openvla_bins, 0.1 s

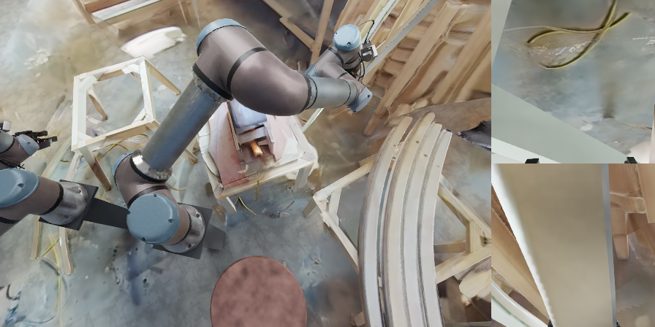R 445 -356 968, 44 9 89, 17 97 -19, 36. L -905 -129 1058, 40 -36 84, -88 -41 24, 63. Camera 1264, -10 -38 -92

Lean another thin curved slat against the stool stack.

139 136 140 123 127 115 0 115 145 143 120 127 120 184
